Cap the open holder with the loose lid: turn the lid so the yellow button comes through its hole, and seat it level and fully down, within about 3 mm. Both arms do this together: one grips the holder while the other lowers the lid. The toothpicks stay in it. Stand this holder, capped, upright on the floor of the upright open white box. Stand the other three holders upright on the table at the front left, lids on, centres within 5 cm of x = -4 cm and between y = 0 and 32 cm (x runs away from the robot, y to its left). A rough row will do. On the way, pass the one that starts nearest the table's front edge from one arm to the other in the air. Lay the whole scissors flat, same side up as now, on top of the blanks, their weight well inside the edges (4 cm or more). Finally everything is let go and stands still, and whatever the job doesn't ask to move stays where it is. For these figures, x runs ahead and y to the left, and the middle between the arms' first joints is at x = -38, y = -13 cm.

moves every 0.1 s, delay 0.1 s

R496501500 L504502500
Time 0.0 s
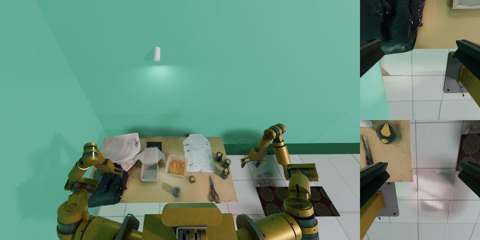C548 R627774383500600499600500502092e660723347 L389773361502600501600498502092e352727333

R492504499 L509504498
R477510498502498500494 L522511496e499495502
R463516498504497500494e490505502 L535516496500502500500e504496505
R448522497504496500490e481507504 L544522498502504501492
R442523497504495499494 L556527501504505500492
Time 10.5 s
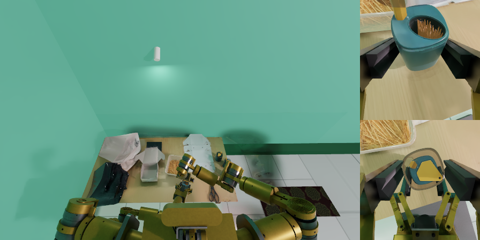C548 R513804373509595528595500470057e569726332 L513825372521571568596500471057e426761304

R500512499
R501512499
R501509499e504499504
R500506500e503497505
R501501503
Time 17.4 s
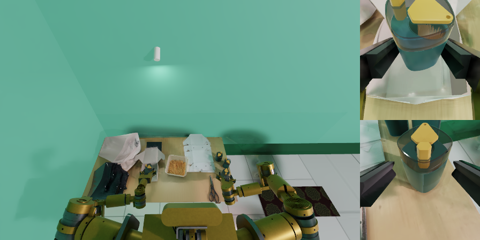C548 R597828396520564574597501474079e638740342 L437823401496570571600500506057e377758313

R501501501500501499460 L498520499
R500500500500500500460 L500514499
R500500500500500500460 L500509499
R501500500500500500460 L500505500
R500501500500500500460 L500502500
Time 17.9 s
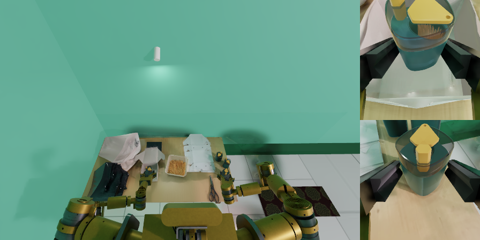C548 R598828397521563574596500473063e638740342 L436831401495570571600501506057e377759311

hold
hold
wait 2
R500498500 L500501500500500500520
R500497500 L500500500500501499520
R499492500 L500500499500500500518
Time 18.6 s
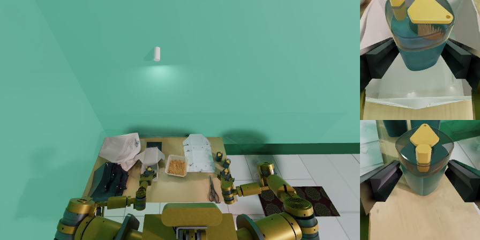C548 R598828397521564574596500473063e638740342 L437832401496571571600500506071e377759311

R499487500500499500490 L498500500500500501505
R492481499500494500490 L501497498
R487478497500490500490 L500495495
R480480496501485500490 L501486485
R475484495501482500490 L501477477
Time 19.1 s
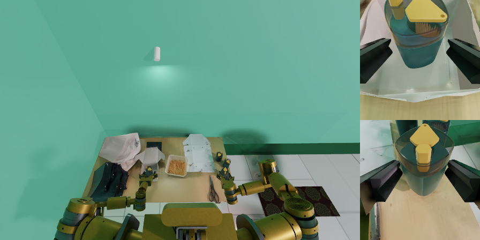C548 R592819395510564576599500487063e642735345 L437828398495570571600501506076e376760310

R472488493500479500490 L507475475500503499500
R468490493500476500490 L512475476500506499500
R469492492500475500490 L527480479501517499500
R467493492501474500490 L542483480501527499500
R468494491501474500490 L544485482501531500500
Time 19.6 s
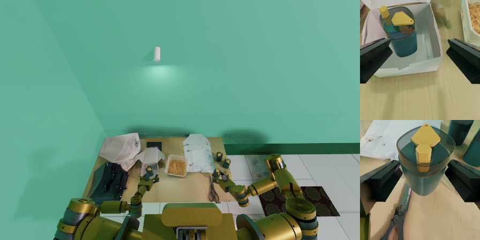C548 R572815389474564573594500533063e650724349 L449816386514570570598499481076e370757309

R469496488500475499490 L546486485502532500500
R469495487501475499490e510470509 L546486486503533500505
R467494485501475500490 L545487487502533499505
R466496481501474500490 L545488487502533499500
R466494483501474500490 L545485488503533499500e494472532
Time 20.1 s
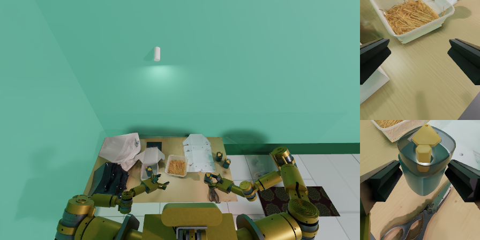C548 R552813378442564551566500575063e655710353 L478810375556567549566499425079e360744321

R468495484501475500490 L546486489502532499500e504468539
R467495486501475500490 L549485489502532498500
R469496487501477500490 L551486491502532498500
R470495488501478500490 L553488491501531498500
R475496491501482500490 L547491500503524499500
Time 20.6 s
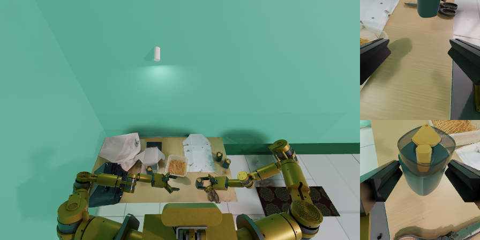C548 R536812367426564520526501597063e651699358 L505807364576564505509497400079e370722344

R479497494501485500490 L541499499503519500500
R484498495501489500490 L528499503504511500500
R489498498501493500490 L512503504503504501500
R494499499500496500490 L505502498
R497500500 L500501498
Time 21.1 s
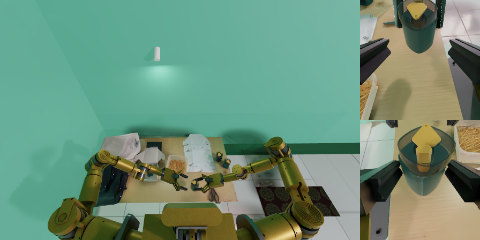C548 R529811365423564507508499600062e644696360 L517806365577564495493500400079e394701359

L500500499
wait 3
L503503499
L507506499
L516515498
L525521498
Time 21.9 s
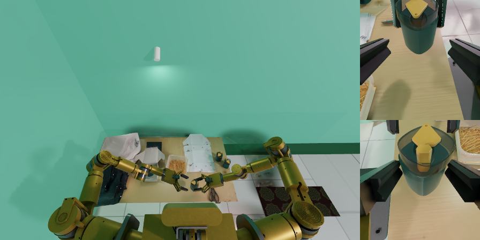C548 R529811365423564506507499600062e644696360 L520810366577564495493500400079e398704359

L527523494
L524521494
L517515495
L511509495
L505504497500500501460
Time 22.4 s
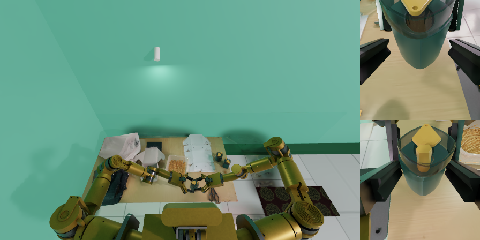C548 R529811365423564506507499600062e644696360 L531818365577564495493500400079e410710357

L502501499500500501460
L501500500500500500460
L500500500500500500460
L500500499500500500460
L500499500500500500460
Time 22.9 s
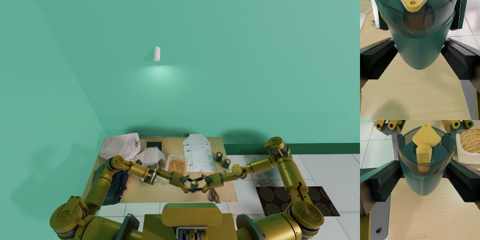C548 R529811365423564506507499600062e644696360 L531819365576565495493500400062e411710356

hold
hold
hold
R500499500500500500519
R500499500500500500519
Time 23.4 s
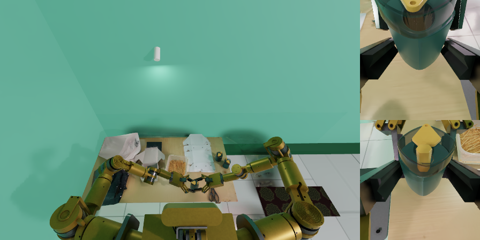C548 R529811364423564506507499600063e644696360 L531819364576565495493500400062e411710356

R500500500500500500517
R500500500500500500505
R503497500
R506495500
R516487500 L499500500
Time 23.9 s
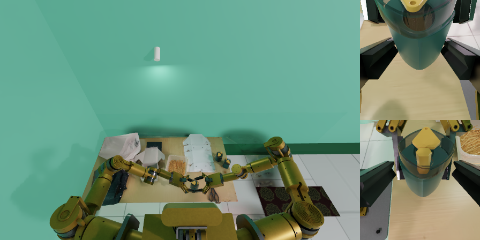C548 R529810365423564506507499600080e647694359 L531819364576565495493500400062e411710356

R525479499 L498500500
R534480506500504500500 L492500501
R539485511501508500500 L485500502
R549495521501516500500 L474501503500498500490
R556503528500522500500 L466501503500495500490
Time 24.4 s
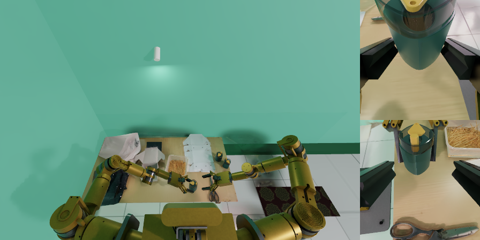C548 R547802369424563516519498598080e661689353 L526818364576565495493501400062e401715353

R562509530499526500500 L454502501499489499490
R561511531499526500500 L446502499499484499490
R562513530499527500500 L434506497497478500490
R561514529499527500500e530520466 L432508493497477499490
R562515528499527500500e524520470 L428510491497476500490
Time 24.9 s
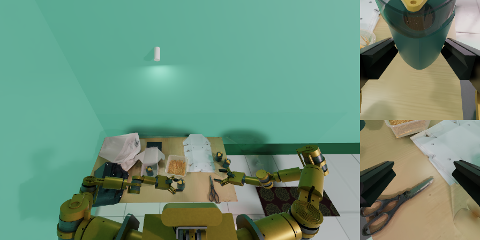C548 R577807387440563549562499578080e679695340 L499817366575563519522502403062e366739328

R562516528499526500500 L428511489497476500490
R557517528499525499500 L430510491498476500490
R555518530499525499500 L428511492498476501490
R539518529499519500500 L435511493498479501490
R527520527499514500500 L440509498498480500490
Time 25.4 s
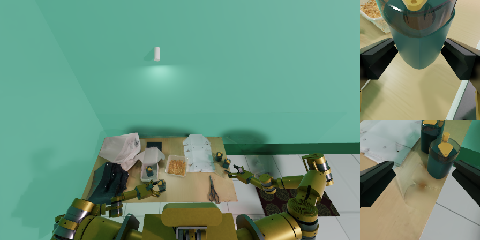C548 R607815405468564570590499543080e684703333 L462820366560564549562502422062e347750287

R511513518500506500500e494513503 L449510498498482500490e499501440
R500508509e496509501 L454510497498484500490e504501446
R500505503 L461512490498486500490
L464513488499487500490
L468518485498488500490
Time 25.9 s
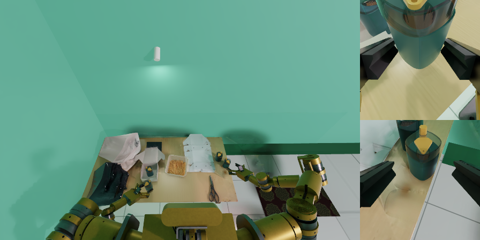C548 R610819410472564572593499537080e681707334 L438823365544563564582501442062e349750259

L471523485498489500490
L483523488499493499490
L492524489499497500490
L496518493
L499511497
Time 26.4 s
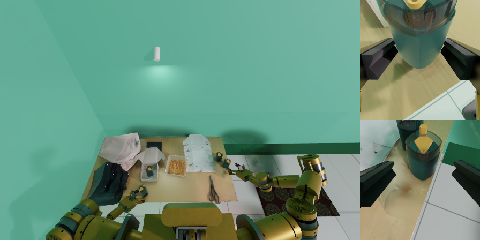C548 R610819410472564572593499537080e681707334 L430834359537564567587501451062e357750244

L499506499
L500504499
L500501500
hold
hold
